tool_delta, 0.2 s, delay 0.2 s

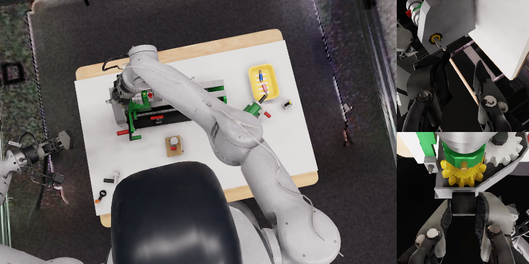R -258 1188 293, -49 87 -10, 20 0 -98, 27. L -421 1241 164, 76 44 47, -53 85 6, 23. Camera 1361, 0 99 15, 100 0 0

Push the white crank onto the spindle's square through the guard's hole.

R499502502499500499514 L500501499500500500507
